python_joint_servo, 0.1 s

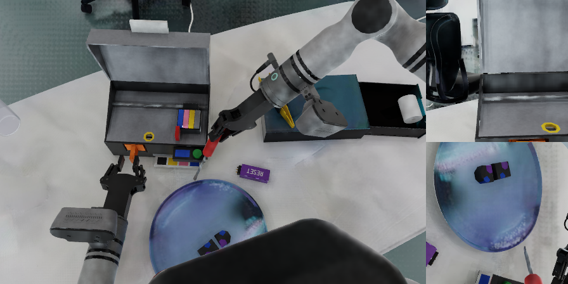R joints 40 79 -109 -77 103 75 -159, 355 -93 166, 3 67 -74, -2 74 67, 20. L joints 17 -118 127 90 141 -6 -150, 395 97 84, 89 -36 -28, -38 -92 0, 27. Camera 101 10 725, 40 -14 -91, -34 -94 0
right.servo_j([0.704, 1.372, -1.896, -1.339, 1.797, 1.310, -2.773])
right.gripper.move(0.020)
left.servo_j([0.301, -2.057, 2.218, 1.570, 2.459, -0.097, -2.620])
left.gripper.move(0.027)

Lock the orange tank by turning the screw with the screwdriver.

right.servo_j([0.836, 1.384, -1.920, -1.306, 1.754, 1.330, -2.821])
right.gripper.move(0.007)
left.gripper.move(0.028)
